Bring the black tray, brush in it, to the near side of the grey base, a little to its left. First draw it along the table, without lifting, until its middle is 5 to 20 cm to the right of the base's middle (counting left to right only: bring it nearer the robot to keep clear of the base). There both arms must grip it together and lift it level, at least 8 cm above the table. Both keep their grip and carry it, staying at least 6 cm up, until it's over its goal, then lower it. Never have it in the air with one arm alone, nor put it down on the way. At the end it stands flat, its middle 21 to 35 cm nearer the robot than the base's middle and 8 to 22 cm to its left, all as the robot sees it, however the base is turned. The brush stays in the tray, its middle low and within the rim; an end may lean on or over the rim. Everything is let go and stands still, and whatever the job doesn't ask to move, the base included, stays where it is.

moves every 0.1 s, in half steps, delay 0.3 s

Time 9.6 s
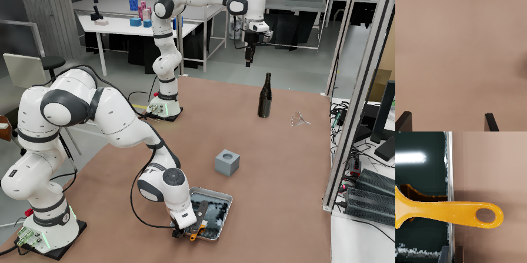C533 R484752457505598518467519408008e410596450 L565648634499600494467494406069e463584697

R423496614 L375614430494494497488
R427496615 L379612428494494497494
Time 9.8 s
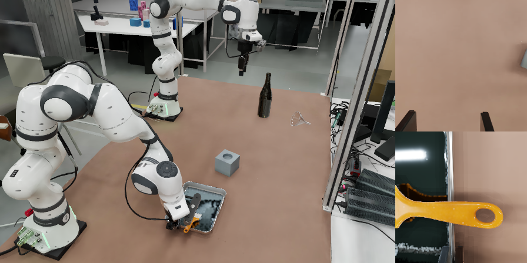C533 R477752466505598518467519408008e407595453 L556657627498600493467493406062e459584698

R433496617 L381612427492496499488
R436496622 L383610425492496499494
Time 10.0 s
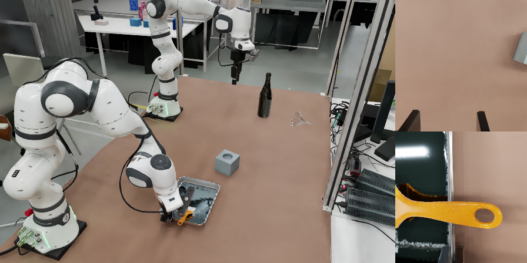C533 R471752475504598518468519407008e405593456 L547667621497600492467492406055e455584698

R442498624 L385610425492496499489
R444498629 L386610423494496499494
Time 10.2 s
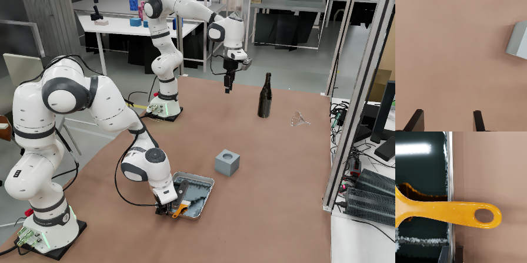C533 R466752484504598518468518407008e403592459 L538676615497600491467491406049e453584698

R452500624 L388612419494496499495
R459500620 L389614415494496501500
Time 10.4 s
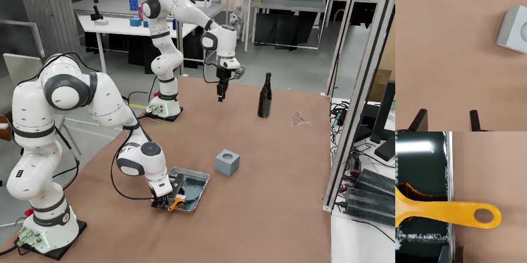C533 R461752493504598517468518407008e401592463 L530685609496599490466489406042e452584698

R469502603 L393618412494496503500
R480506590 L395622410494496503500
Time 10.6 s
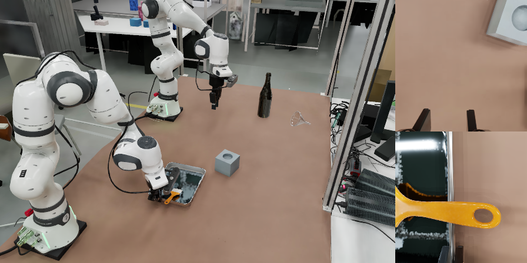C533 R456751503504598517468518407008e400592467 L521693603496599489466488407037e452584697

R492508572 L407626411494496503500
R499510560 L419628413494496503500
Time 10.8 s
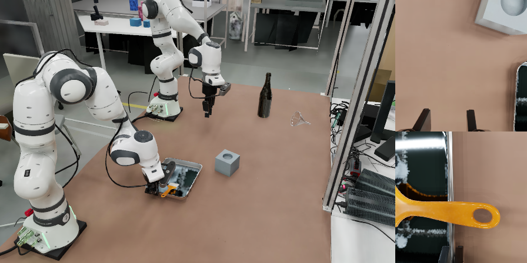C533 R452751512505598517468518407008e398592470 L512702598497599488466488407037e454584694

R506512539 L440620421494496503500
R509514525 L454612427496496504500
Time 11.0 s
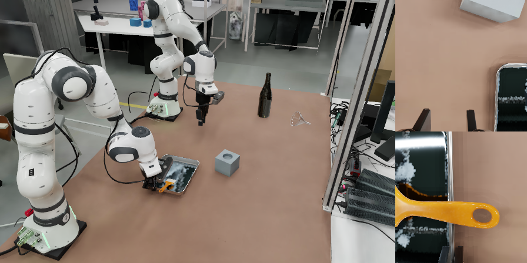C533 R449750518505598517468518407008e397592473 L504711591496599487466486407037e458585690

R512516515 L471588438496498504500
R513516511 L482568446496498504500
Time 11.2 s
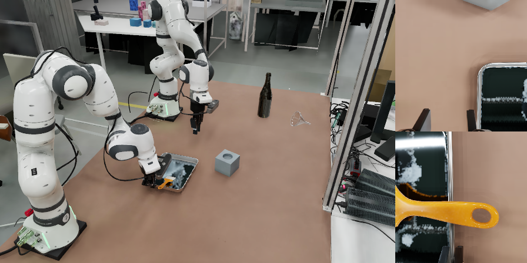C533 R448750522505598517468518407008e396592474 L498720586496599486466485407037e464586684

R513516511 L494538459
R513516513 L501518470
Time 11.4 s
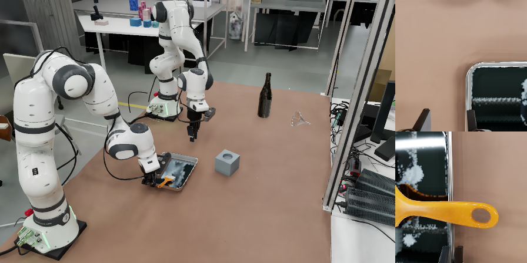C533 R448750523505598517468518407008e395592475 L494728583495599485466484407037e471589678

R511516511 L502502478
R509514509 L504494482
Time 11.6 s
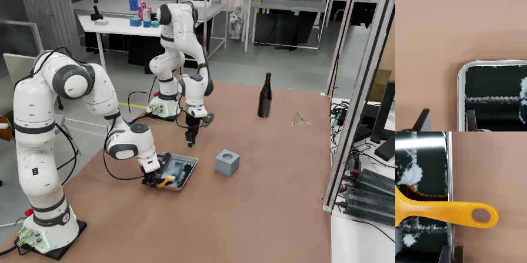C533 R448750523505598517468518407008e396592475 L493734580494599485466484407037e476591674

R506510505 L502494484
R502504502 L502494486
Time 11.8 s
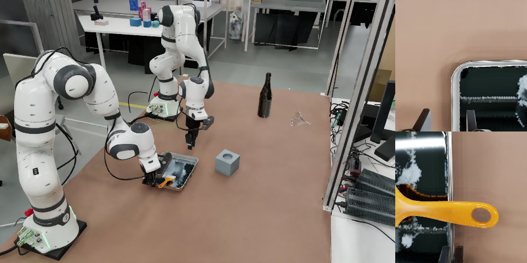C533 R449750524506598517468518407008e396592476 L492736579493599484467483407037e478592672

L501496488
R498496498 L501498494
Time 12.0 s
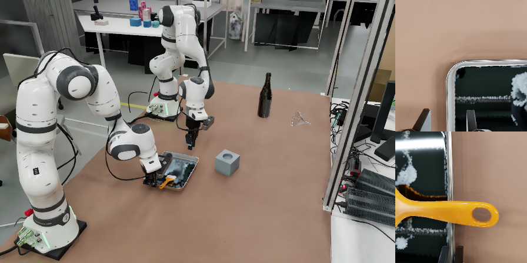C533 R449752524506598517467518407008e398593477 L493736578493598484467483407037e478593672

R498496498
R498496498
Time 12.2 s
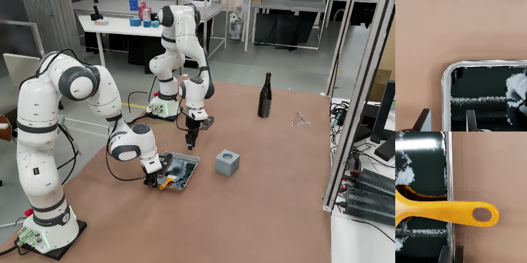C533 R450752525506598517467518407009e399594477 L493735577494598484467483407037e478593672

R498496498
R498496498
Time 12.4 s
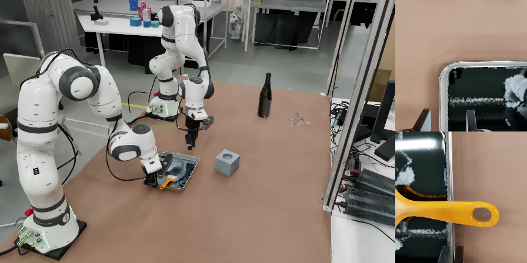C533 R450752525506598517467518407009e399594477 L493735577494598483467482407037e477593672

R498496498
R498496498
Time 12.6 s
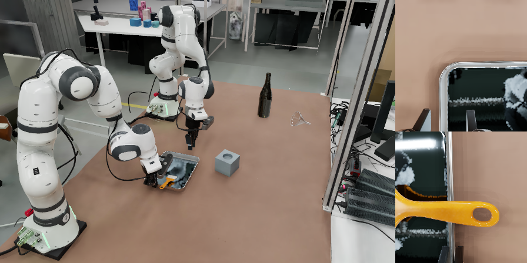C533 R450752525506598517467518407009e399594477 L493735577494598483468482407037e478593672

R498496498
R498496498
R498496498
R498496498
R498496498
R498496498
R498496498
R498496498
R498496498
R498496498
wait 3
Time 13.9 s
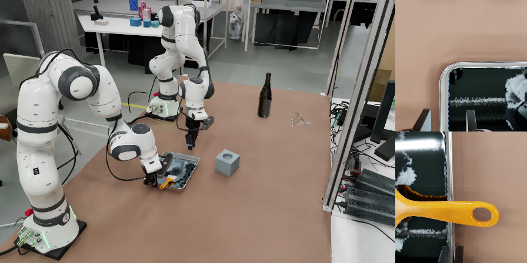C533 R450752525506598517467518407009e398594477 L493735577494598483468482407037e478593672

hold
hold
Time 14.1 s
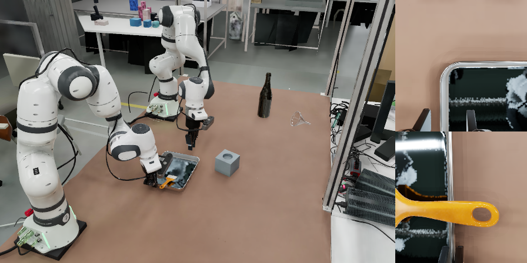C533 R450752525506598517467518407009e398594477 L493735577494598483468482407037e478593672

L502518500
L504534498
L504564498
L504586498500500502500
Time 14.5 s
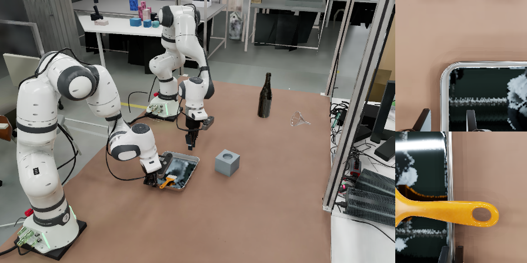C533 R450752524506598517467518407008e398593477 L493735577494598483467482407037e478593672

L502586498
L500576496
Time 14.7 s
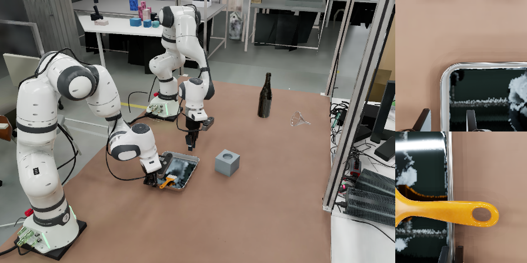C533 R450752524506598517467518407008e398593477 L493737577495598483467482407037e479594670

L503556492502500500500
L503538488
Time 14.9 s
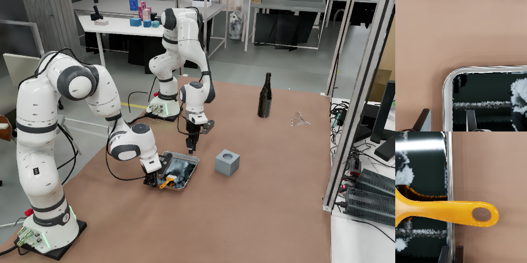C533 R450752524506598517467518407008e398593477 L493743577495598483466482408037e482596667

L505520487500500500494
L505508487500500500494
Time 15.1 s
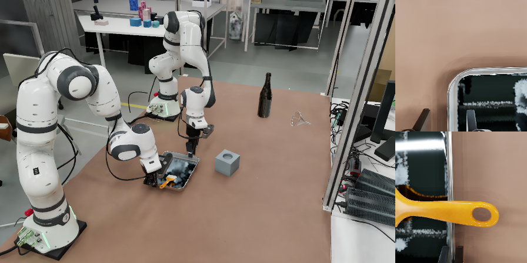C533 R450752524506598517467518407008e398593477 L493749578494598483466482408037e485599664

L507502491
L509498493
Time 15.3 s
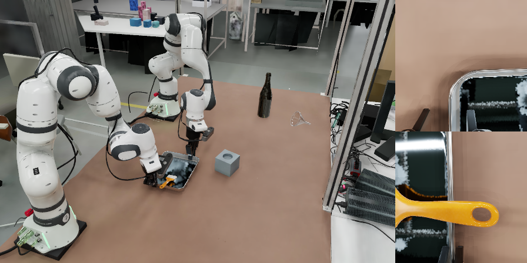C533 R450752524506598517467518407008e398593477 L493752578493598484466482408037e486601662

L509498493
L507500495
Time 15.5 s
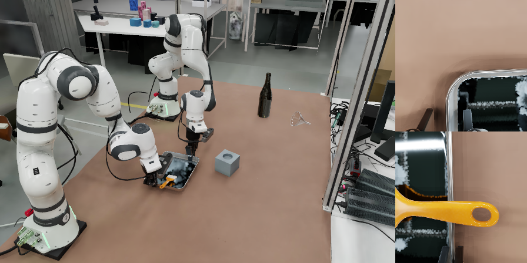C533 R450752524506598517467518407008e398593477 L493753577493598484466482408031e486601661

L506500497
L504502498
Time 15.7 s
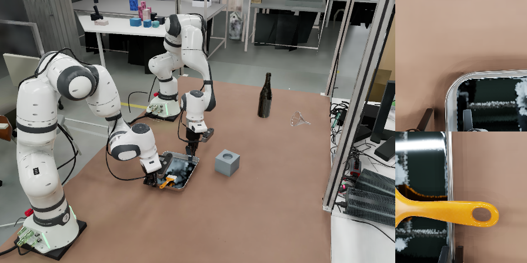C533 R450752524506598517467518407008e398593477 L493753577493598483466482408031e486601661

hold
hold
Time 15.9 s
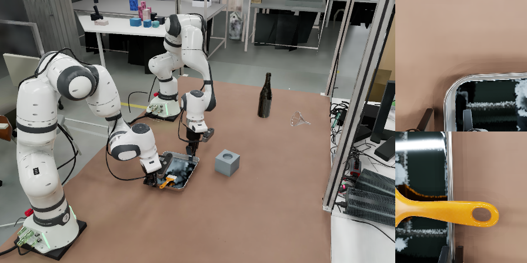C533 R450752524506598517467518407008e398593477 L493752577493598483466482408031e486601661

L498500502502500500492
L500500502502500500492
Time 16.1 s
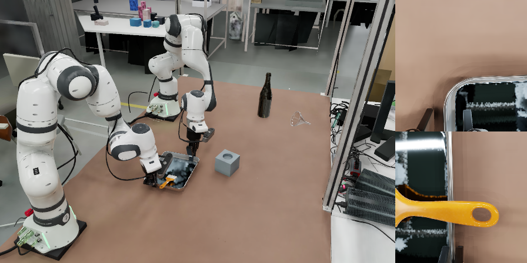C533 R450752524506598517467518407008e398593477 L494752576494598483466482408031e486602661

L500500502502500500493
hold
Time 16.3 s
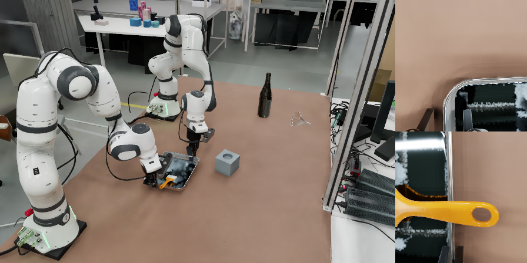C533 R449752524506598517467518407008e398593477 L494753576494598483466482408030e486602661

hold
hold
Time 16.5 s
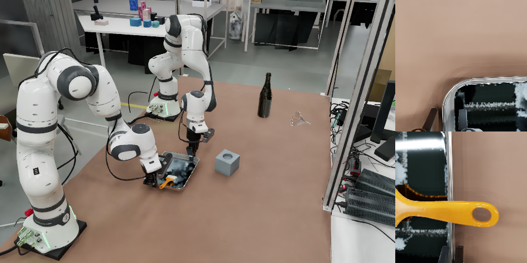C533 R449752524506598517467518407008e398593477 L494753576494598483466482408023e486602661

hold
hold
